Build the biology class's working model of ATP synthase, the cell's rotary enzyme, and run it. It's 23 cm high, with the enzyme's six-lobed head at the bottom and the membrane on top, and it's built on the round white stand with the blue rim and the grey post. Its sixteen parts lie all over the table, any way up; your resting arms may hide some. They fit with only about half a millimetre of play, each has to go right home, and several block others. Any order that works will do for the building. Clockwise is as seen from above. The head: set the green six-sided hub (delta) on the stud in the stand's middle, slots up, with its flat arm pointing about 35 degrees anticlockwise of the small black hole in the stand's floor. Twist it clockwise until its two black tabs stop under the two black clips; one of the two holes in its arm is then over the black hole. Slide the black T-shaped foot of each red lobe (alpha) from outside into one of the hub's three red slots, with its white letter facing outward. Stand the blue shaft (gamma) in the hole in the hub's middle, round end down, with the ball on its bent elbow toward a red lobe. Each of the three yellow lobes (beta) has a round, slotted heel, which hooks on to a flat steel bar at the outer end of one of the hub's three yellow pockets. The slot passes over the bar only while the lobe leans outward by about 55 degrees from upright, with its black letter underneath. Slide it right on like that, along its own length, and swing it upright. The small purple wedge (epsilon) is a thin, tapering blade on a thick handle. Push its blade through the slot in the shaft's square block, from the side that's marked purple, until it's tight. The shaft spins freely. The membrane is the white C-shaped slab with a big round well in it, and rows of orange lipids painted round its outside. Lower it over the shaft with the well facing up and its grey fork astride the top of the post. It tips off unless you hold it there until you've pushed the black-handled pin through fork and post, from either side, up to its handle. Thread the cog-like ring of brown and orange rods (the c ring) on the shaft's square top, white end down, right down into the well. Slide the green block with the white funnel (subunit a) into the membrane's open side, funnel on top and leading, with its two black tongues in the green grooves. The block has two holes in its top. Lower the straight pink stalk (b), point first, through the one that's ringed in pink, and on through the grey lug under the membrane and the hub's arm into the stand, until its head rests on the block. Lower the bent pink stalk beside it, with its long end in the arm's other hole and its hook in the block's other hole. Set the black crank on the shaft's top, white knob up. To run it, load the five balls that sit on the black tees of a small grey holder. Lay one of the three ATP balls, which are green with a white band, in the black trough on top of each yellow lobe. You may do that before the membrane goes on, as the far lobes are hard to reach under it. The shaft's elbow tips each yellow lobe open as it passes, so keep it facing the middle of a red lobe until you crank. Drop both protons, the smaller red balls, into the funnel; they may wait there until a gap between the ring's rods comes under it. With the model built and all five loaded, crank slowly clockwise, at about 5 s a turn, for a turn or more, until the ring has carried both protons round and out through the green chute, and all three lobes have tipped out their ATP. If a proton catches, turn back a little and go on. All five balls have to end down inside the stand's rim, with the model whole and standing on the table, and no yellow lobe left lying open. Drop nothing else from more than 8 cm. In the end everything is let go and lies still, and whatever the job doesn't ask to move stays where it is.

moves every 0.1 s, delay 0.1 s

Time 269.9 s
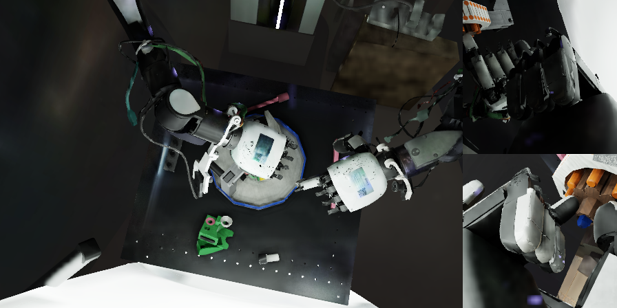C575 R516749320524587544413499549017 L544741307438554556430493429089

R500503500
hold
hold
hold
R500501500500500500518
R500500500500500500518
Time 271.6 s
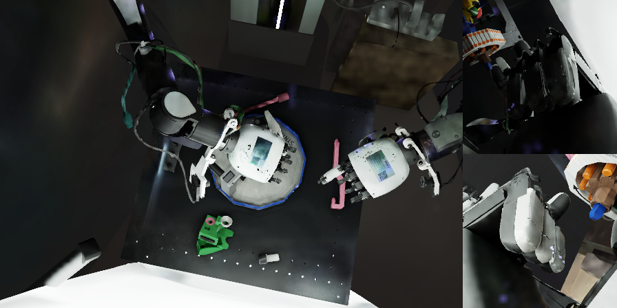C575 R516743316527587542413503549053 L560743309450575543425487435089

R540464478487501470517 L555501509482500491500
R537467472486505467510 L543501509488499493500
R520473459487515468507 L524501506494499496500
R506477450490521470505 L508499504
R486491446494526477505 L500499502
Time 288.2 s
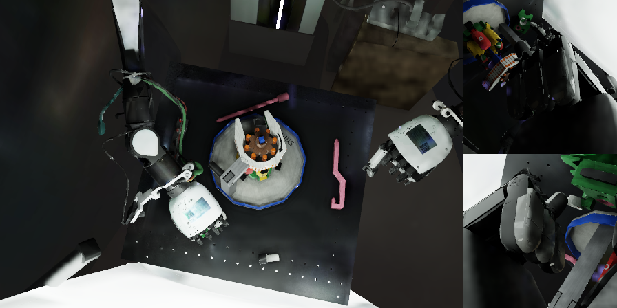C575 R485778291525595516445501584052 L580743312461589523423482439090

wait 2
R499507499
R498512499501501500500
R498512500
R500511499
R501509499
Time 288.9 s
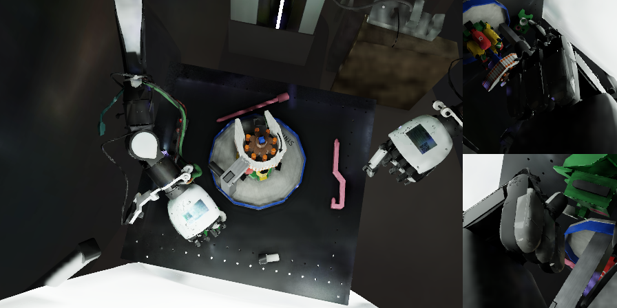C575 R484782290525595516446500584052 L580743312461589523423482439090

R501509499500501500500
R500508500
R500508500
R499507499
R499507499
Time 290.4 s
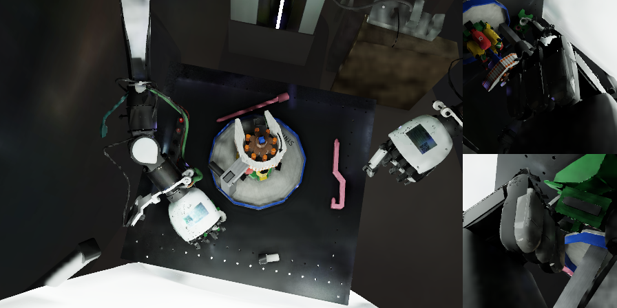C575 R484787290525595516447500585035 L580743312461589523423482439090

R501500500500500500470
R500500500500500500470
R500500500500500500471
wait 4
R500489500
R500478500
R499481499
R497488497
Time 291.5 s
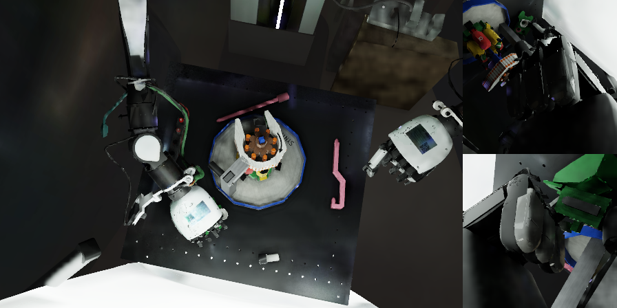C575 R485783291525595517446499584033 L580743312461589523423482439090

R495497498
R497500500
hold
hold
hold
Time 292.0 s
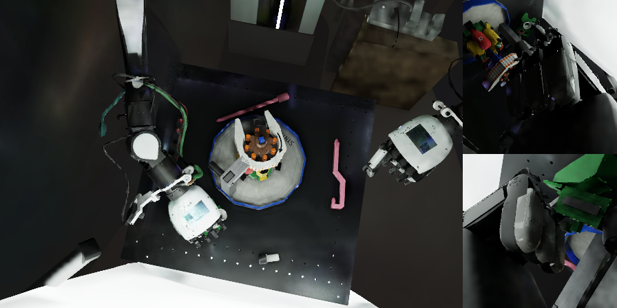C575 R484782290525595516447500585033 L580743312461589523423482439090

hold
hold
R490495501499502499490 L494502505506495502460
R480491502498503498490 L487504510511489503460
R472491524499503492490 L479507516516484503463
R468494546500503486490 L475509520518481504480
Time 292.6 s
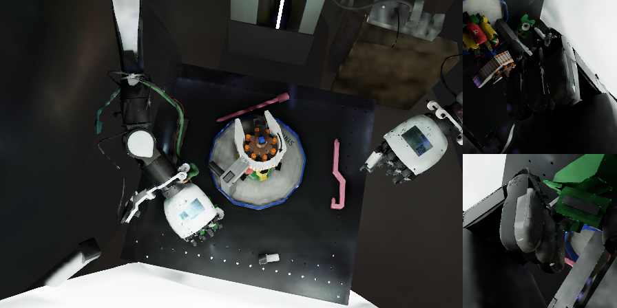C575 R482780291528595514448503585033 L576744315455584530431488429060

R475492564503504481490 L475508519516483504491
R481488569504505480490 L477508518515485503500
R493480566504506481490 L480506516513486502500
R504477563504506481490 L481506515512488501500
R506474562505509482490 L480506515511490502500
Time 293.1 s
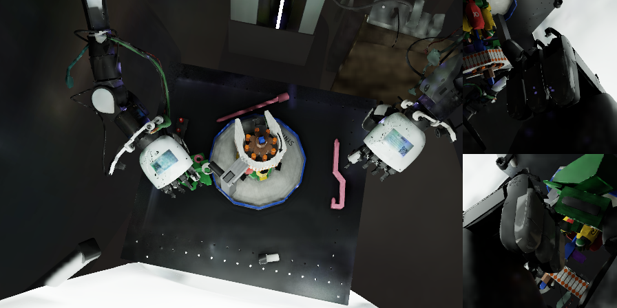C575 R479775317556582514455516588033 L565747323438569537457508410046

R507472562506513482490 L481506515511490502500
R512475561509514484490 L479507517513488502500
R518479560511513485490 L478508518514488502500
R529489554513511487490 L475510521517486502500
R538496550515509486490 L472510523519484503500
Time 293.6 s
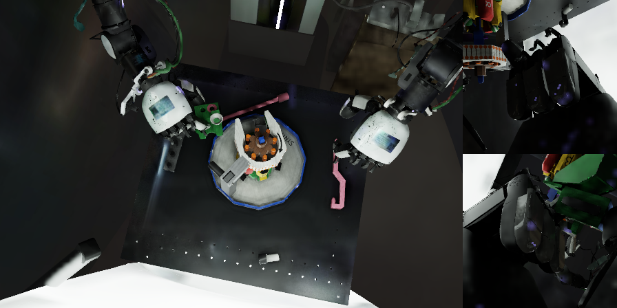C575 R487765344577563509478514596033 L556749330423554534479529407046

R536502540515509487490 L468512528522482504500
R530504532514509488490 L464513531525479505500
R517503519509505492490 L462515533527478504500
R508501508504501497490 L461515534528478504500
R502500501 L460515536528477505500
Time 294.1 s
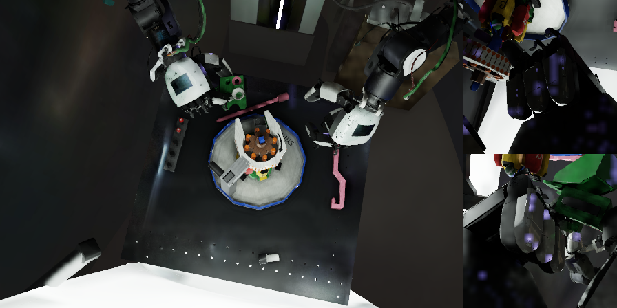C575 R500766359588547510490497599033 L539753342406530513512569429046

L460515536529477506500
L460516538529478506500
L460515537528478506500
L460515537528479505500
L460514538528479506500
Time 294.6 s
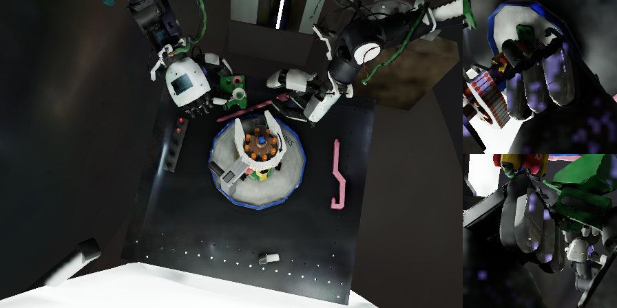C575 R500766359588547510490496599033 L522758354404518481523594475046

L467512532522484505500
L475509528516490504500
L486505516508496502500
L494503509503501500500
L498502503
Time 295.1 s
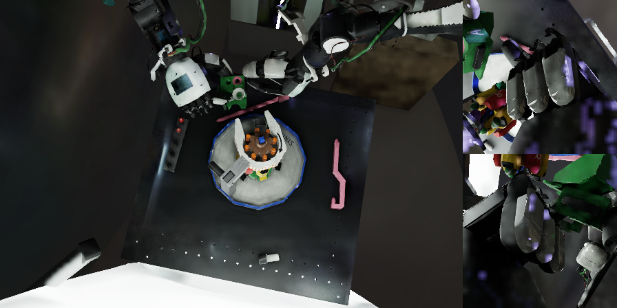C575 R500766359588547510490497599033 L511762365409519464518598508046

hold
hold
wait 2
L493503498
L487505496
L487505497
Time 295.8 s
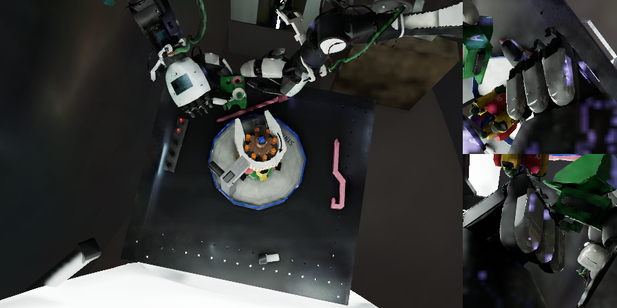C575 R500766358588547510490497599033 L509763365409520465518598508046

L488504498501501500500
L489504498
L490504497
L491503498
L492502498501500499500
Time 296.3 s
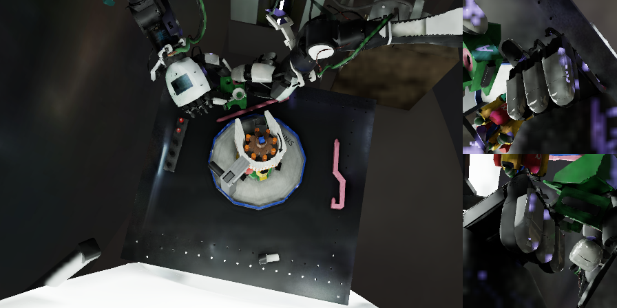C575 R500766358588547510490497599033 L504765363408521466519598509046

L493502498
L494502498
L494501499
L494500499
L496500499500500500460
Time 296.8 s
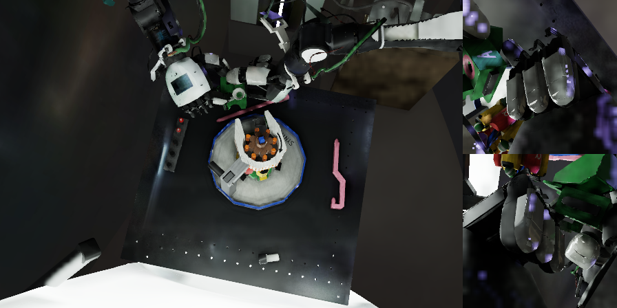C575 R500766358588547510490497599033 L502766363409522466520597510046

L498499499500500500460
L499499499500500500469
L501501499500500500479
L501501499500500500479
L501501499500500500479
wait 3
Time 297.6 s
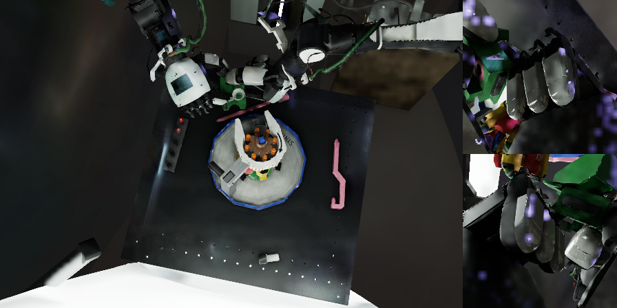C575 R500766359587547510490497599033 L501766363408521467519598510025

hold
R500499500499501499521
R501499500499501499521
R501499500500500500517
R500503502501499502511
R499504502501499501508 L498497500
R499502501500500501506 L499498500
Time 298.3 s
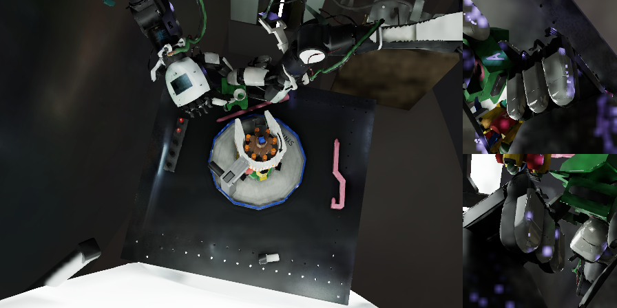C575 R500765358588546509491498600042 L502767363408523467521597510025

R499502501500500501505 L499498500
R500501501500500500505
R500501501500500500505
R496496499500500500505
R491492498
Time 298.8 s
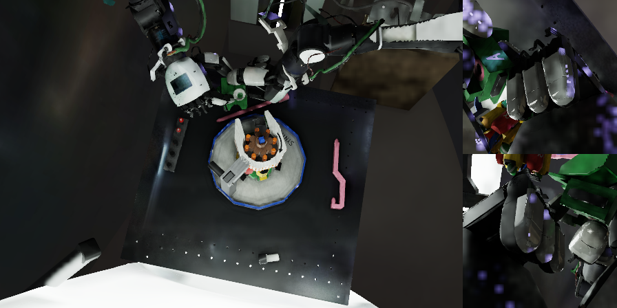C575 R500765358588546509491498600043 L502767363408522467520597510025

R484489496
R480486494
R477485493
R477485493
R484491495
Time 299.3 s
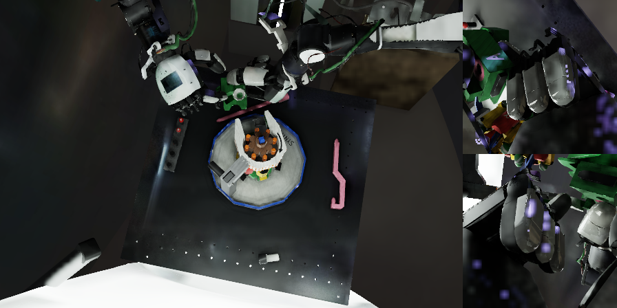C575 R494759358589544510490496599044 L502766363408522467520597510025

R490497497
R496500499
hold
hold
R495496492496501502540 L502495496498495503490
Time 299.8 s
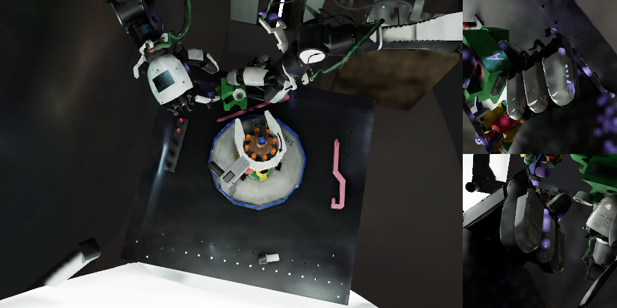C575 R492758357588546509491497600044 L502766363408522467520597510025

R491493486492502504540 L504490493495491507490
R484487474487503506540 L508483490493487510490
R480482466483504507527 L512480489492483512490
R481482467485504506518 L511483492493487510490
R486486474488503504511 L509489498495493506490
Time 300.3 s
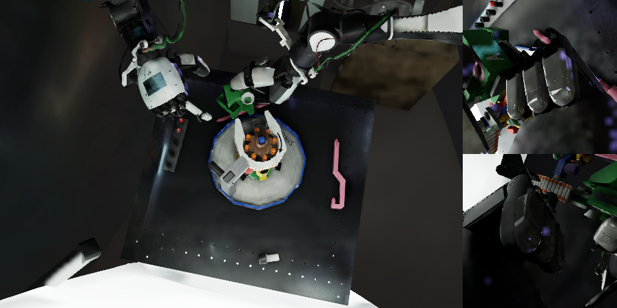C575 R486754347583555497494514599084 L503758356416504445503600502025

R493493487494502502507 L506496501498497503490
R498498495498501500506 L503499501
R500500499500500500505 L501502502
L501502501
L501502501
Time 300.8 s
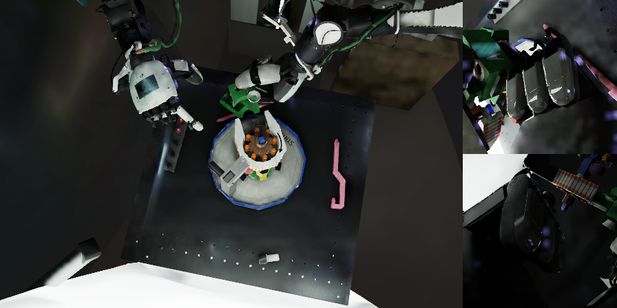C575 R483751342581557491495522597089 L505756355419498441498600499025

L500501501
L500501501
hold
L502501499500501498490
L504502497
L504501493
L503499491
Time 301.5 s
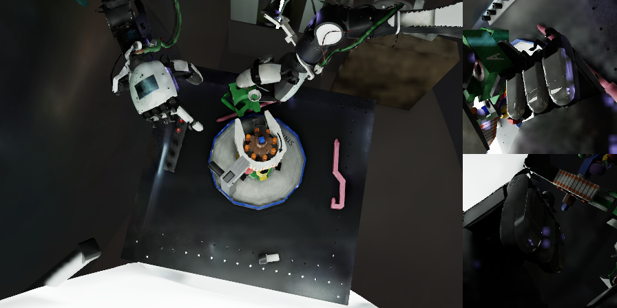C575 R483751342581557491496522597089 L506757356418500443500600500025

L503499492
L502499492
L502499491
L502499490
L502499490
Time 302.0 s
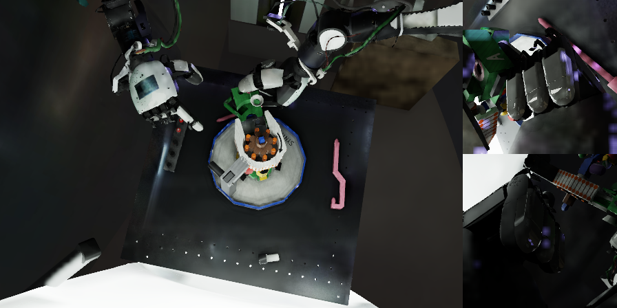C575 R483751342581557491495522597089 L507758354417500444501600500025

L502499489
L502499491
L501499495
L501499497
L500499498
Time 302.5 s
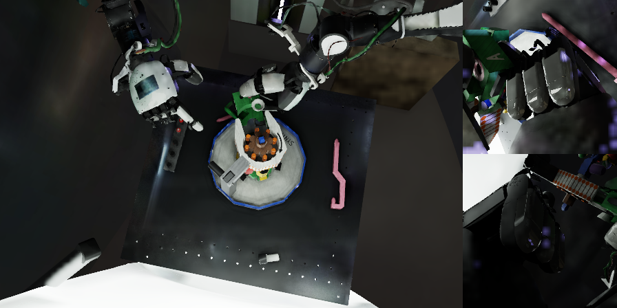C575 R483751342581557491495522597089 L508758351418500443500600499025

L501499498
L500499498
L500499498
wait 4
L500499498
L500499496
L501499494
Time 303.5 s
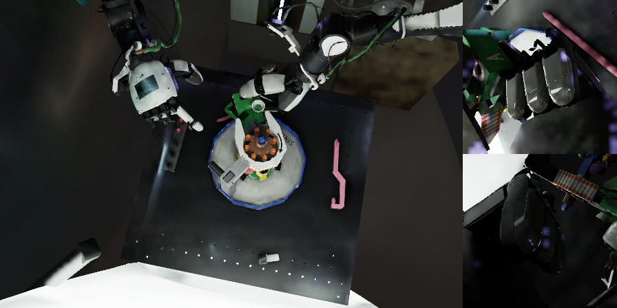C575 R483751342581557491495522597089 L508758351418500443500600500025

L502499493
L502499494
L502499494
L501499494
L501499494
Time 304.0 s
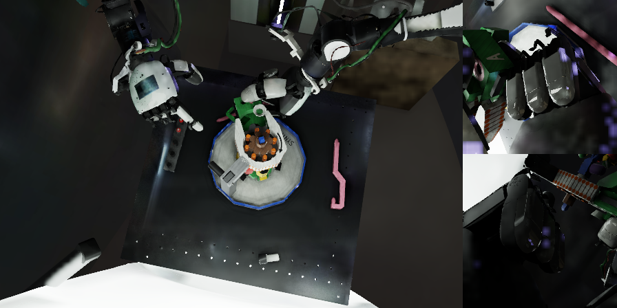C575 R483751342581557491495522597089 L508757348418500442501600500025

L501499495
L501499498
L500500499
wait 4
L500501500
L501501499
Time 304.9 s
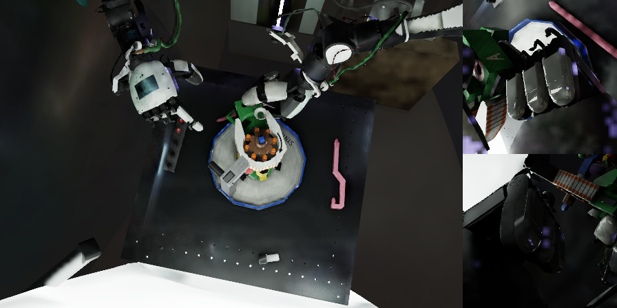C575 R483751342581557491495522597089 L509757346418500442500600499025

L501501497
L502501495
L503501493
L503500492
L503500493
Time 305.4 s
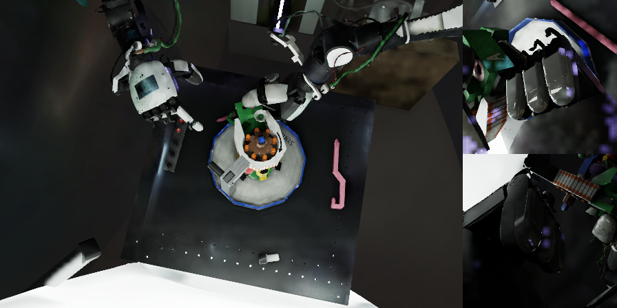C575 R483751342581557491495522597089 L509757345418500443500600499025

L503500493
L503500492
L503500490
L500500500500500500490
hold
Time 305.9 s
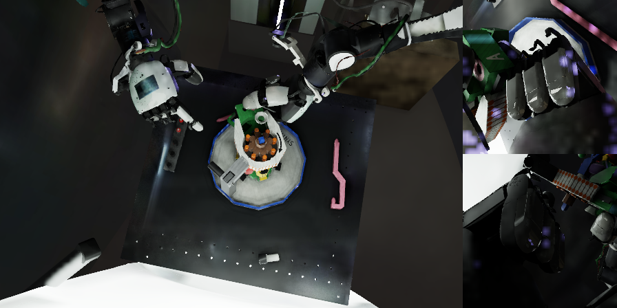C575 R483751342581557491495522597089 L509757344417500444500600501025

hold
hold
hold
L500501499500500500521
L500500499500500500521
L500500500500500500517
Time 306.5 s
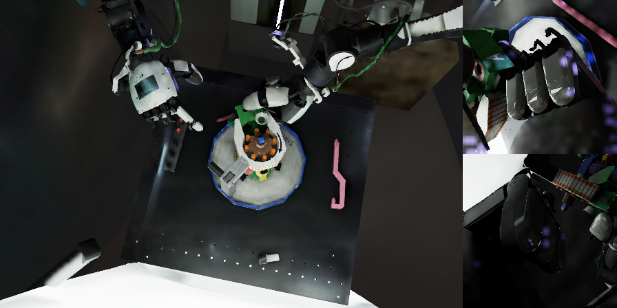C575 R483751342581557491495522597089 L509757344418500443500600500027

L500500501500500500510
L500500500500500500507
L500500500500500500506
L500500500500500500505
hold
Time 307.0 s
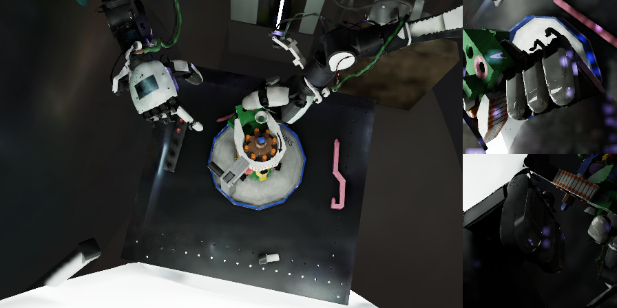C575 R483751342581557491495522597089 L509757344418500443500600500036

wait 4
L500501504
L501501509
L501500514503498501500
L501500517506496502500
L501497513512491504500
L501495508517486506500
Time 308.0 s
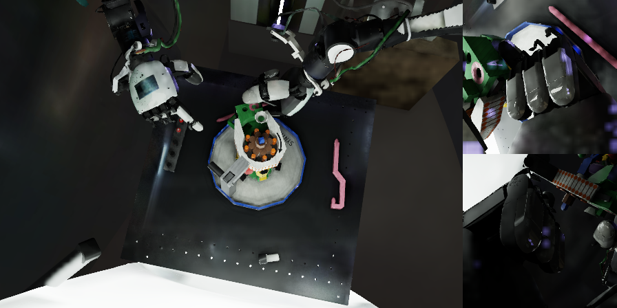C575 R483751342581557491495522597089 L509757348421501439496600506036

L500493503518483507500
L499492501518483507500
L500492500518483508500
L500491497518483508500
L500491496518484508500
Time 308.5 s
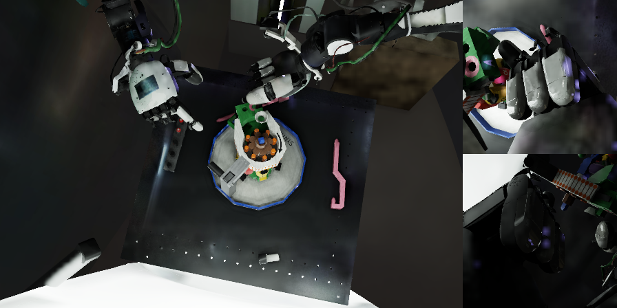C575 R483751342581557491495522597090 L510755349442517420479591535036

L501491494517484508500
L501493494513487506500
L501494494509490504500
L501496496504495502500
L500498498
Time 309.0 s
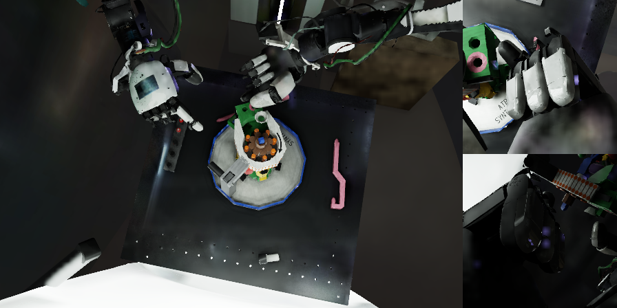C575 R483751342581557491495522597090 L510752347458532415462579549036

hold
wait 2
L502499496
L504499494
L505499492
L504499492
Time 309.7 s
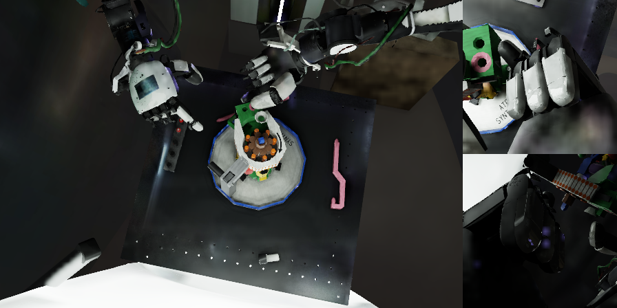C575 R483751342581557491495522597090 L511752346458532415462578549036

L503498492
L503498492
L503498491
L504499490
L503499492
